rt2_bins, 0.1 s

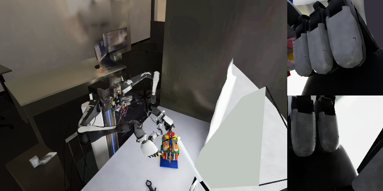R 460 -95 233, 49 84 -25, -53 51 67, 89, tips 28 131 77, 32 16 84, 22 77 10, 38 76 -3, 52 74 -17. L 400 134 93, 29 -80 -53, 90 42 -15, 30, tips 32 -96 75, 33 -40 76, 21 -71 12, 35 -70 -1, 51 -70 -13. Camera 782 -809 1092, -45 72 -53, 85 53 0

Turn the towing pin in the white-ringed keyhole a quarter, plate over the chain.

0 134 123 124 126 126 127 2 128 128 128 128 128 128 128 128 128 128 128 128 128 128 128 128 128 128 128 128 128 159 128 128 128 128 128 128 128 128 128 128 128 128 128 128 128
